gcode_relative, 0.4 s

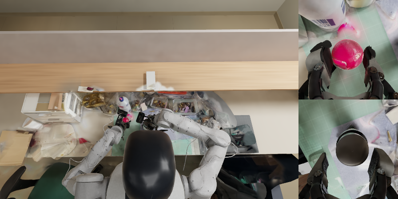R 379 -21 157, 12 41 -90, 95 -31 -1, 77. L 428 152 61, 63 -24 -74, -36 -93 0, 52. Camera 66 -11 1343, 39 -1 -92, -2 -100 1

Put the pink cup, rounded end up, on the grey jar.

T1 G91 G1 X-16.7 Y-53.5 Z17.0 A0.1 B-0.1 C0.0 S78.5
T2 G91 G1 X-13.1 Y-27.3 Z51.4 A-0.3 B-0.2 C-6.5 S34.8
